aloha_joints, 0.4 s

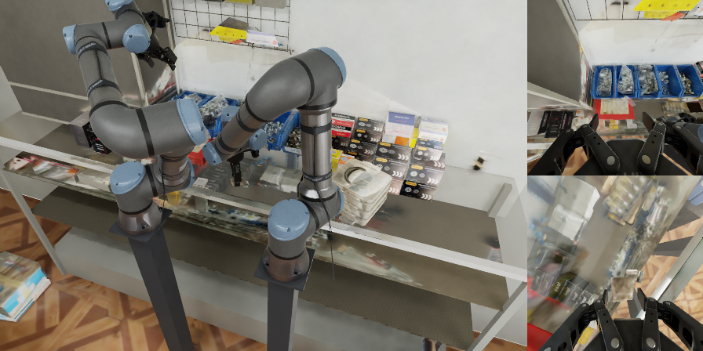R joints -28 -99 -131 -39 90 120, 313 33 16, 0 0 -100, -85 -53 0, 62. L joints -45 -54 -110 -85 69 41, 383 333 421, 49 -2 -87, 0 -100 2, 87. Camera -696 -447 978, 72 26 -65, 34 -94 0
[-0.785, -0.944, -1.920, -1.483, 1.204, 0.708, 1.00, -0.488, -1.732, -2.292, -0.684, 1.571, 2.093, 0.71]

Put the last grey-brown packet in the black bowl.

[-0.785, -0.944, -1.920, -1.483, 1.204, 0.708, 1.00, -0.489, -1.744, -2.297, -0.667, 1.571, 2.089, 0.55]
